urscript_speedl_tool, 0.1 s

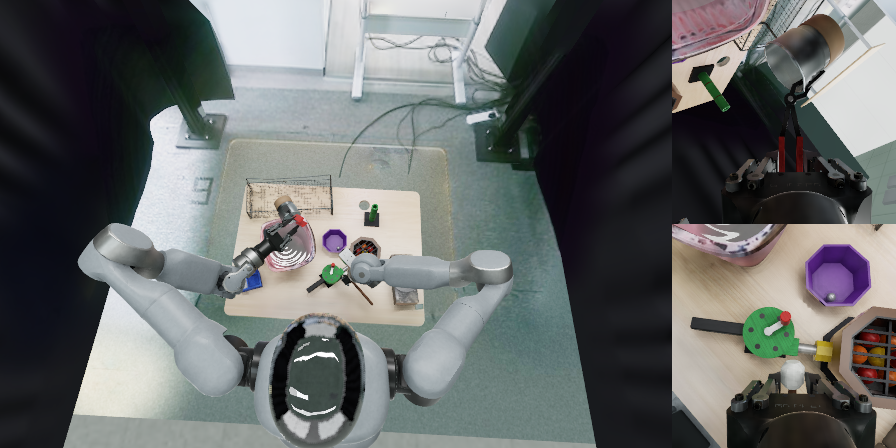R 55 1336 317, -14 98 17, 73 -1 68, 28. L -128 1103 451, 66 17 73, -53 -59 61, 28. Camera 1427, 1 93 37, 100 -1 0

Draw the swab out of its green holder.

speedl(in_tool([-0.095, -0.066, 0.139, 0.07, -0.59, -0.13]), a=5) # right
rq_move(220) # right
speedl(in_tool([0.000, 0.000, 0.000, 0.00, 0.00, 0.00]), a=5) # left
rq_move(255) # left
